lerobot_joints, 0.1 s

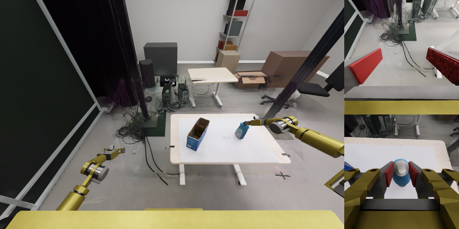R joints -59 49 -136 66 38 -32 -158, 720 -612 198, 66 2 -75, 4 -100 1, 31. L joints -78 -91 105 -100 21 44 -22, 554 429 98, 72 3 -69, 2 -100 -2, 83. Torso joints 295. Base. Camera 61 1 912, 73 1 -68, 0 -100 -1
{"right_j1.pos": -58.7, "right_j2.pos": 48.7, "right_j3.pos": -136.4, "right_j4.pos": 66.2, "right_j5.pos": 38.0, "right_j6.pos": -32.2, "right_j7.pos": -158.0, "right_grip.pos": 37, "left_j1.pos": -78.1, "left_j2.pos": -90.8, "left_j3.pos": 104.5, "left_j4.pos": -99.6, "left_j5.pos": 20.6, "left_j6.pos": 44.3, "left_j7.pos": -22.3, "left_grip.pos": 100, "t1.pos": 295.1, "forward.pos": 0.0, "left.pos": 0.0, "turn_left.pos": 0.0}

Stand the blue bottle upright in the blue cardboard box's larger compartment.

{"right_j1.pos": -57.7, "right_j2.pos": 46.6, "right_j3.pos": -136.3, "right_j4.pos": 71.6, "right_j5.pos": 37.4, "right_j6.pos": -37.1, "right_j7.pos": -154.7, "right_grip.pos": 0, "left_j1.pos": -78.1, "left_j2.pos": -90.8, "left_j3.pos": 104.5, "left_j4.pos": -99.6, "left_j5.pos": 20.6, "left_j6.pos": 44.3, "left_j7.pos": -22.3, "left_grip.pos": 100, "t1.pos": 295.1, "forward.pos": 0.0, "left.pos": 0.0, "turn_left.pos": 0.0}
